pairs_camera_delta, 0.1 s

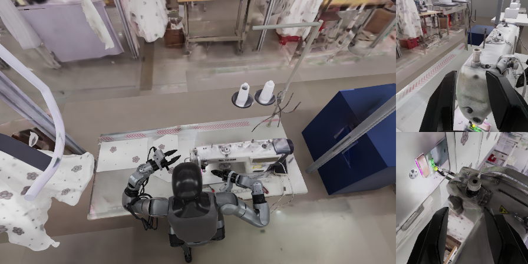R 87 210 1071, -79 -12 61, -52 -40 -76, 35. L -101 106 998, 85 -43 30, 52 73 -44, 29. Camera 1169, -1 -52 -85

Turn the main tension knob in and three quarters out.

R: position x=+26 y=-11 z=-10 rotation rx=+0.2 ry=-1.0 rz=+0.2 grip=-1 | L: position x=+0 y=+0 z=+0 grip=+1
